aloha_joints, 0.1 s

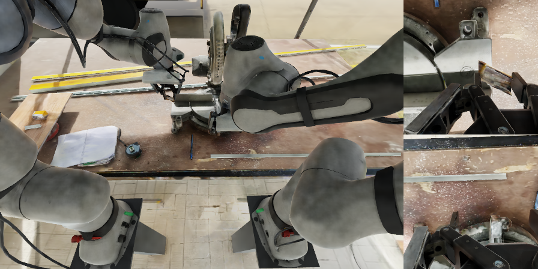R joints 52 -40 -20 -168 -21 131 51, 266 -132 186, 7 -1 -100, 1 100 0, 88. L joints -8 4 -13 -130 1 135 -18, 490 113 165, 0 0 -100, 7 100 0, 43. Camera -124 -26 705, 59 -1 -81, -2 -100 -1
[-0.144, 0.076, -0.228, -2.273, 0.020, 2.363, -0.320, 0.49, 0.916, -0.698, -0.356, -2.928, -0.372, 2.287, 0.888, 1.00]

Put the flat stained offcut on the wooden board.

[-0.107, 0.002, -0.184, -2.369, -0.006, 2.387, -0.229, 0.03, 0.916, -0.698, -0.356, -2.928, -0.372, 2.287, 0.888, 1.00]
